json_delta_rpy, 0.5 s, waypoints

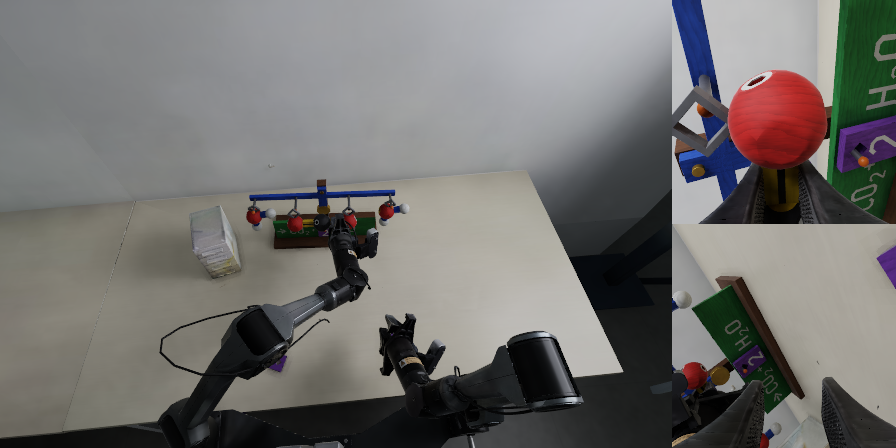R 188 -153 112, 85 13 -51, -52 40 -75, 33. L 465 -53 168, 96 9 -28, -28 4 -96, 19. Camera -87 -25 983, 56 -3 -83, -9 -100 -3

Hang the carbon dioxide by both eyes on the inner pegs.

{"right": {"position": {"x": 0.3, "y": -0.5, "z": -0.4}, "rotation": {"roll": -0.4, "pitch": -0.2, "yaw": -0.6}}, "left": {"position": {"x": 16.0, "y": -3.9, "z": -1.9}, "rotation": {"roll": -0.4, "pitch": 0.6, "yaw": -0.8}, "grip": 0.00}}
